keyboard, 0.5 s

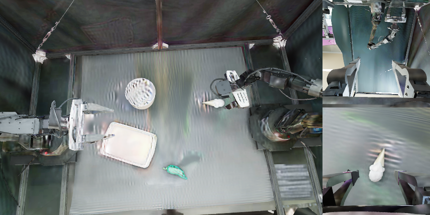R 249 835 288, -38 92 -12, -25 2 97, 68. L -159 618 137, 100 -2 6, -6 4 100, 68. Camera 912, -1 96 29, 100 1 0

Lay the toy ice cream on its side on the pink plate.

R> d1 f30 w1
